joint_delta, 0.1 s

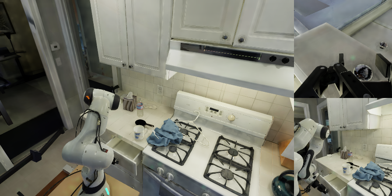R joints 17 51 24 -139 -90 110 125, 288 103 -138, 39 -67 -63, 8 71 -70, 53. Camera -342 -504 980, 76 39 -52, 46 -89 0

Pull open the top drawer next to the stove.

R497496496509495503485499
